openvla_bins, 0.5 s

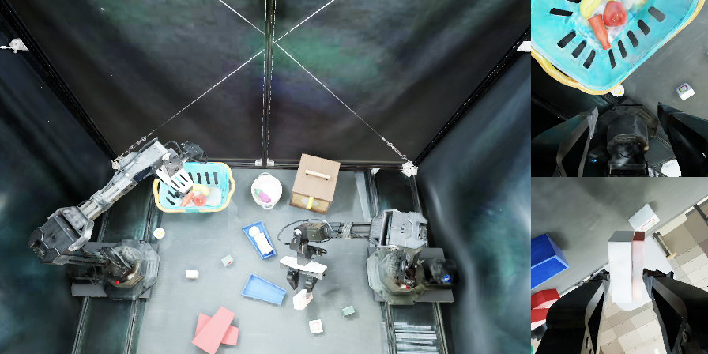R 119 383 1114, 4 97 23, 83 10 -54, 32. L -287 41 1083, -3 46 89, 74 61 -29, 62. Camera 1252, 2 -43 -90

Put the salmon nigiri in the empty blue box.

136 113 145 137 191 95 89 128 128 128 128 128 128 255
